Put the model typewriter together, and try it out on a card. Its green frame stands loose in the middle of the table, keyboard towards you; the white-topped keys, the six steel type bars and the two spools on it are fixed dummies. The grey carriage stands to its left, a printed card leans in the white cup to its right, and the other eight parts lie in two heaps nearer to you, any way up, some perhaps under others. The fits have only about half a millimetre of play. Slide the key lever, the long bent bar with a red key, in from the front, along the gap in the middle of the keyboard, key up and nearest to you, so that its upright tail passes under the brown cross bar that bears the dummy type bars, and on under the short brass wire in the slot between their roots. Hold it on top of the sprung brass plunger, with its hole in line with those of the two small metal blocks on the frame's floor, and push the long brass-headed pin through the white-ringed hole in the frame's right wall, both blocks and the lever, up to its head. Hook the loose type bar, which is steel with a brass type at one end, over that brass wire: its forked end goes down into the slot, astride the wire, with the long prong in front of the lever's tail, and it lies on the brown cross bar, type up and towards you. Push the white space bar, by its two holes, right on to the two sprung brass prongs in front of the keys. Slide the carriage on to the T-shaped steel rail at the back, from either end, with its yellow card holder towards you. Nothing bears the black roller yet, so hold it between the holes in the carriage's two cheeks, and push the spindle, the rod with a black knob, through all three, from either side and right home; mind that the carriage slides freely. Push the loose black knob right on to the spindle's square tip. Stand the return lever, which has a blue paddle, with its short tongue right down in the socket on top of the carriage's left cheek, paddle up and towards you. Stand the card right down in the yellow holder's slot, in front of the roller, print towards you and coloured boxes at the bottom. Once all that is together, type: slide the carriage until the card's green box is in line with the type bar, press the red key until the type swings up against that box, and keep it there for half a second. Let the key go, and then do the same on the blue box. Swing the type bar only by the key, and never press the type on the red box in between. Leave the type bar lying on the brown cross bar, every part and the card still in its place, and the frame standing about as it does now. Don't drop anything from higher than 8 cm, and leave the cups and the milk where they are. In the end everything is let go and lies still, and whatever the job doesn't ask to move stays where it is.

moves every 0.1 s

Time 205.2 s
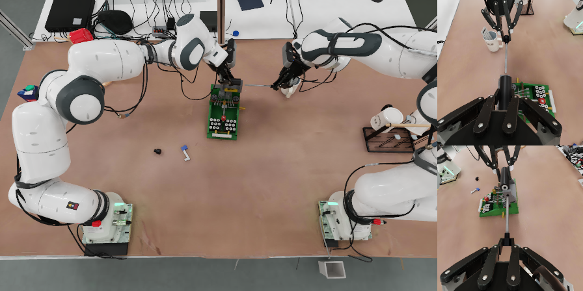C569 R564725412451587490509516598024e636606323 L514719415548587494492497400033e401629338

L499514504
L499513504
L499514504
L499514505
L499513505
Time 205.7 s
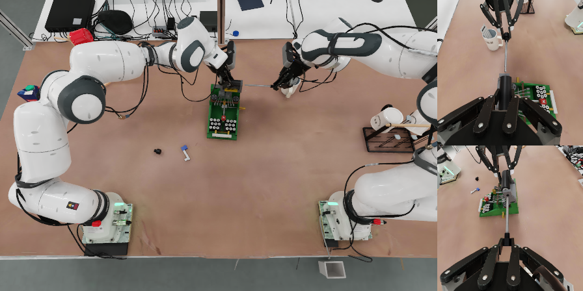C569 R564725412451587490509516598024e636606323 L514722415548587494492497400033e401630338

L499512505
L499511505
L499509504502501498490
L499507504502501498490
L499506504502502499490
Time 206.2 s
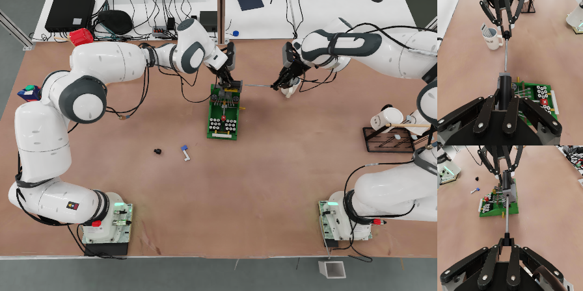C569 R564725412451587490509516598024e636606323 L514724415548587494493497400033e401631339

L499506504502502499490
L499506504502502499490
L499505504
L500504503
L500503501
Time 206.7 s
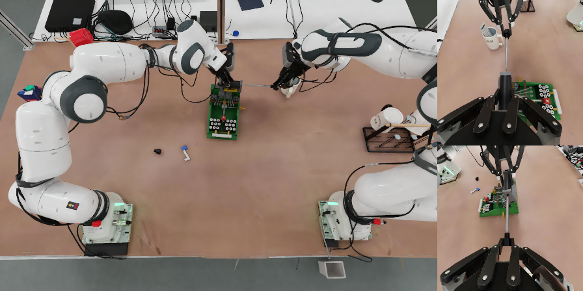C569 R564725412451587490509516598024e636606323 L514725416549587494491499400033e401631339

hold
hold
L500498499
L500498499
L500498499
L500498499
L500498499
L500498499
L500498499
L500498499
L500498499
L500498499
L500498499
L500498499
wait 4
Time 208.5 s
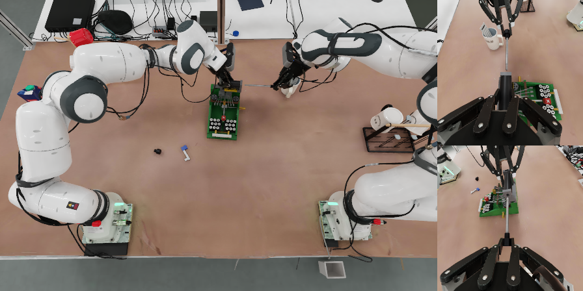C569 R564725412451587490509516598024e636606323 L514725416549587495491499400033e401631339

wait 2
R499500500
R498501500
R496502500 L499501499
R494503501
R493503501501500499490
R492503501
R493502501
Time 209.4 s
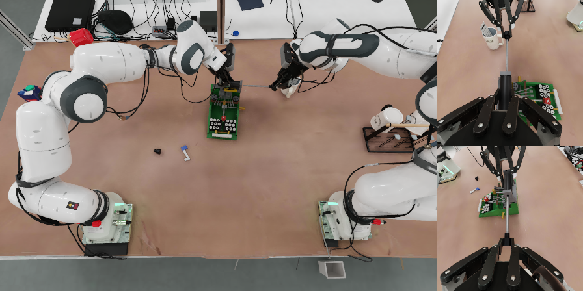C569 R562725412451587490508515598024e635607324 L514726416549587494491499400033e401631339

R494501501
R496501501
R498501501
hold
hold
hold
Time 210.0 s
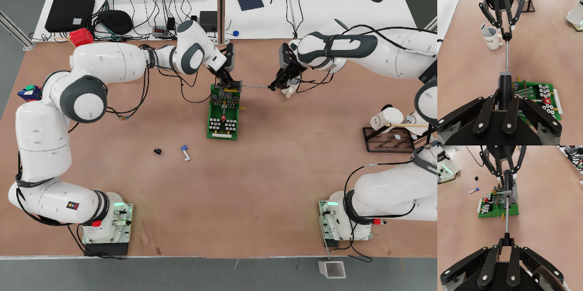C569 R561726412451587491508515598024e635607324 L514726416549587494491499400033e401631339

hold
R499500501
R499500501
R497500501
R496500501
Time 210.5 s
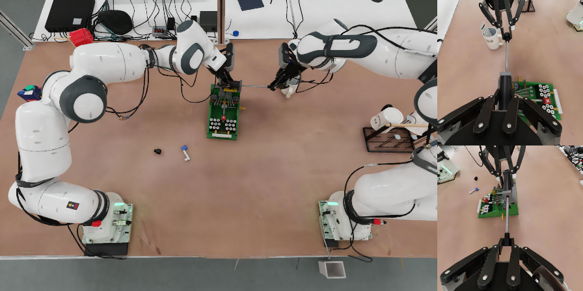C569 R561726412452587491509515598024e635607324 L514726416549587495491499400033e401631339

R494500501
R493500501
R492500501
R491500501 L502499500
R490500502500500501490 L503499500
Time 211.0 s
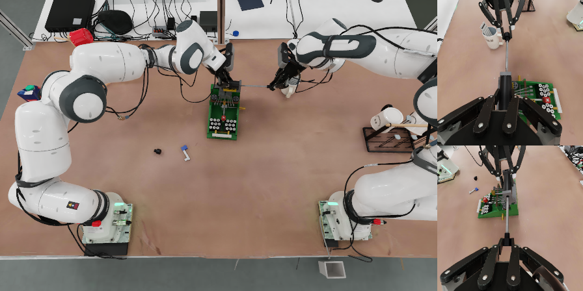C569 R560726412452587491509515598024e635607324 L513726416549587494491498400033e401631339

R500500500500500500490 L503499500
L503499500
L503500500
L503500500
L503500500
R499500500501500500490 L503500500
R499500500503500500490 L503500500
R498500500504499501490 L502500501
R498500500505499501490 L502500501
R497499499506499501490 L502500501
R497498497507499501490 L502500501
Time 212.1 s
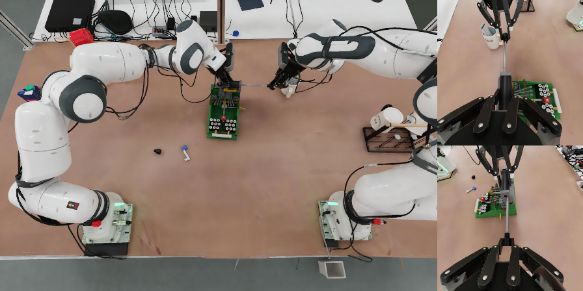C569 R561726414453588493509513599024e635607324 L513726416549587494491498400033e401631339

R496498496507498501490 L502500501
R495496494506498502490 L502500501
R493495493505498502490 L502500501
R491494492504499502490 L502500501
R489493491503499502490 L502500501
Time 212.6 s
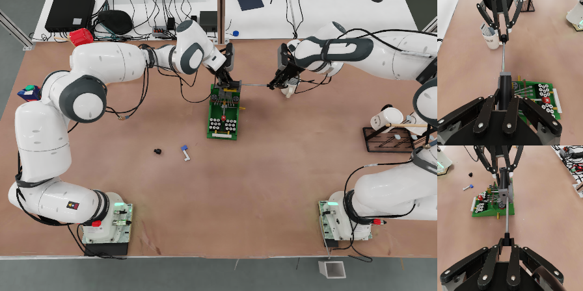C569 R561727415453588497509508599024e634607324 L513726416549587494491498400033e401631339

R488493491503499502490 L502500501
R487493491502499502490 L503500500
R485493491503499502490 L503500500
R483493491504499502490 L503500500
R481493491505499502490 L503500500
R480492491506499502490 L503500500
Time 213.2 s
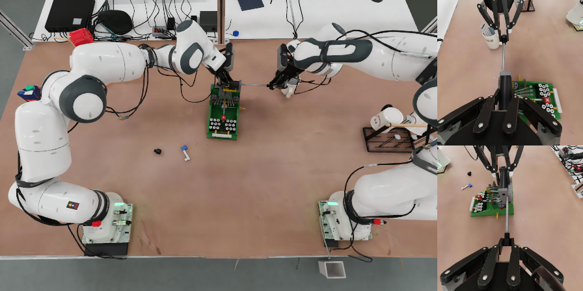C569 R561728415453589499509506599024e634607324 L513726416549587494491499400033e401631339

R478491491507499502490 L503500500
R500500500500500500490 L503500500
R500500500500500500490 L503500500
L503500500
L502500501
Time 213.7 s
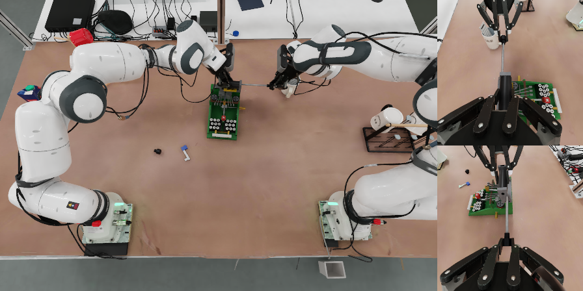C569 R561728416454589501509503600024e634607323 L513725416549587494491499400033e401631339

R498499499 L502500501
R498499499 L502500501
R498498499 L502500501
R499498498 L502500501
R500497497 L502500501
R501497496 L502500501
R502496495499500501490 L502500501
R504495494 L502500501
R504494493498500501490
R505494493
R504494493
R504494493 L500501502
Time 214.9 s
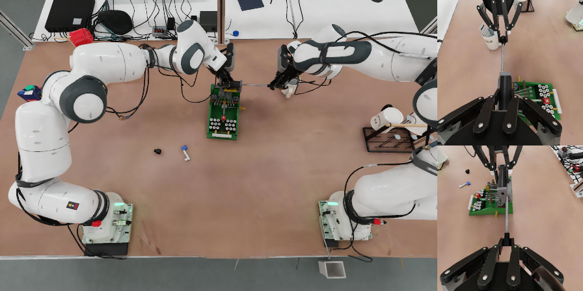C569 R562729416454589501509504599024e634607323 L514725416549587494491499400033e401631339

R503494493 L499501502
R503494493 L499501502
R503494493 L499501502
R503494494 L499502502
R502495495 L498502502
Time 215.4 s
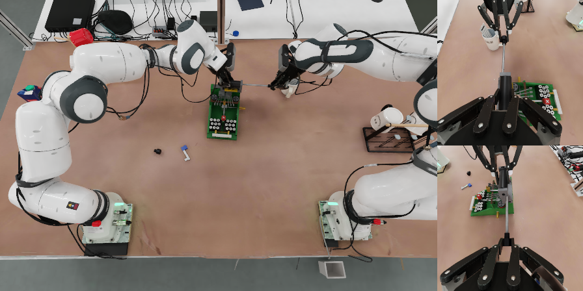C569 R562728415454589499510506599024e634606323 L514725416549587495491499400033e401631339

R502497496 L498502501
R502499496 L497502501
R502501497 L497502500
R502502498 L497502500
R502503500 L497501500
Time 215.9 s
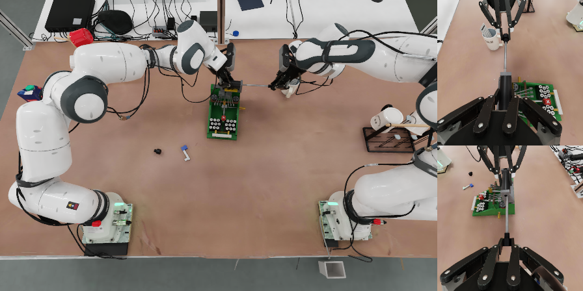C569 R562726413453588499509506599024e634605321 L514725416549587494491499400033e401631339

R502503501 L497501500
R502502502 L497500500
R502501503 L497500500
R502501504 L497500500
R502501503 L498500500
R501501503 L498500500
